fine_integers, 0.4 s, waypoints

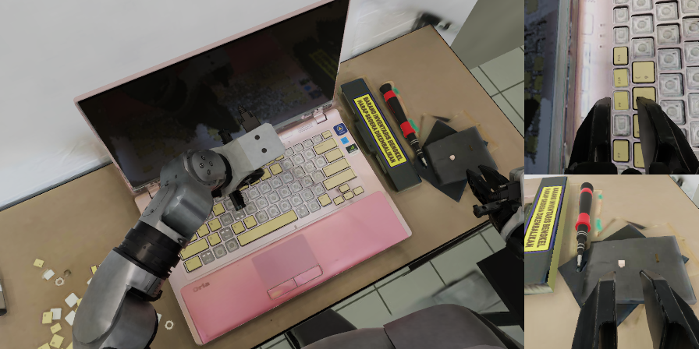R 128 -406 53, 89 -22 -40, -24 -97 -1, 16. L 311 -135 38, 11 -61 -78, -98 8 -19, 16. Camera 70 -1 671, 33 -20 -92, -51 -86 0
12817,-40565,5290,25044,-3134,16451,1594,31061,-13453,3827,17571,-20321,8009,1614

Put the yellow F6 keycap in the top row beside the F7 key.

12813,-40577,5272,25053,-3130,16439,1600,32219,755,7233,18511,-17015,10568,1618
